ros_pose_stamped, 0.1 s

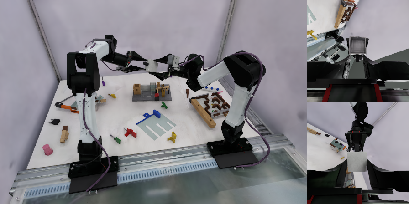R 340 -5 278, 26 94 21, 63 -33 70, 60. L 344 42 290, -5 -92 -39, 66 -32 68, 40. Camera -472 137 727, 76 -14 -63, -17 -98 0
right_pose: {position: {x: 0.3405, y: -0.0049, z: 0.2778}, orientation: {x: -0.314, y: -0.546, z: -0.752, w: 0.193}}
right_gripper: {position: 0.0604}
left_pose: {position: {x: 0.3437, y: 0.0425, z: 0.2900}, orientation: {x: 0.783, y: 0.282, z: -0.214, w: 0.511}}
left_gripper: {position: 0.0397}

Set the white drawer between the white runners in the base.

right_pose: {position: {x: 0.3403, y: -0.0047, z: 0.2777}, orientation: {x: -0.314, y: -0.547, z: -0.752, w: 0.193}}
right_gripper: {position: 0.0194}
left_pose: {position: {x: 0.3386, y: 0.0414, z: 0.2977}, orientation: {x: 0.786, y: 0.274, z: -0.206, w: 0.515}}
left_gripper: {position: 0.0393}
